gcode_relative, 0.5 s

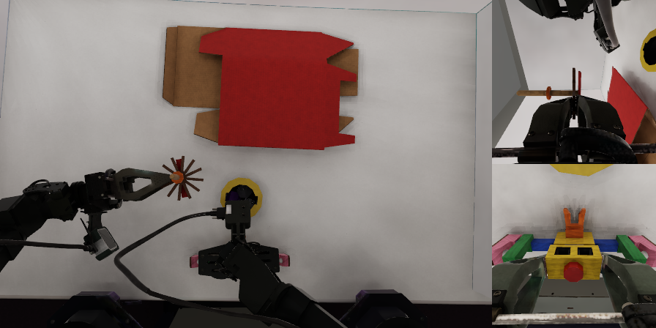R 144 0 76, -20 1 -98, 0 -100 -1, 59. L 315 127 234, 17 -99 -1, 0 1 -100, 3. Camera 298 -4 854, 7 -1 -100, -1 -100 1

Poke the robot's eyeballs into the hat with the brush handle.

T1 G91 G1 X-0.3 Y0.4 Z-10.9 A0.0 B0.0 C0.0 S18.5
T2 G91 G1 X0.0 Y0.0 Z0.0 A0.0 B0.0 C0.0 S0.0
